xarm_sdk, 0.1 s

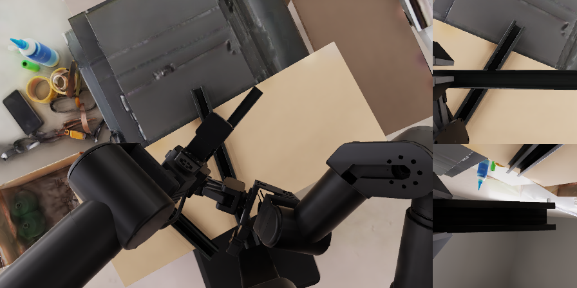R 344 58 174, 62 78 -7, -10 17 98, 37. L 383 27 219, 10 -17 -98, -85 -52 0, 13. Camera 401 -39 910, 0 2 -100, -33 -94 -2
right.set_servo_cartesian([344.0, 58.2, 173.8, 94.0, 10.8, 142.0])
right.set_gripper_position(295)
left.set_servo_cartesian([382.9, 27.3, 218.8, 179.9, -11.3, -58.5])
left.set_gripper_position(104)

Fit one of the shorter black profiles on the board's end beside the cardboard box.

right.set_servo_cartesian([344.0, 58.2, 173.9, 94.0, 10.8, 142.1])
right.set_gripper_position(0)
left.set_servo_cartesian([382.8, 26.3, 212.7, 179.9, -11.2, -58.5])
left.set_gripper_position(115)
